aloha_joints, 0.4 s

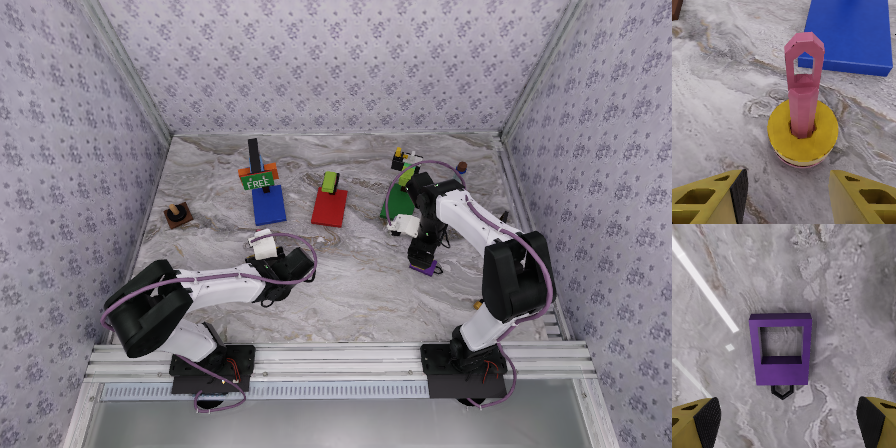R joints 17 93 66 -64 3 -47, 262 -233 78, -2 -8 -100, 90 -43 2, 71. L joints -53 83 33 -22 -52 -63, 259 197 61, 73 35 -59, 39 -92 -6, 42. Camera -169 -1 957, 50 0 -86, 0 -100 -1
[-0.925, 1.443, 0.573, -0.379, -0.900, -1.100, 0.46, 0.305, 1.627, 1.145, -1.122, 0.056, -0.829, 0.76]

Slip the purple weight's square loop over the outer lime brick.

[-0.928, 1.417, 0.605, -0.394, -0.891, -1.126, 0.45, 0.273, 1.641, 1.088, -1.114, 0.065, -0.849, 0.76]
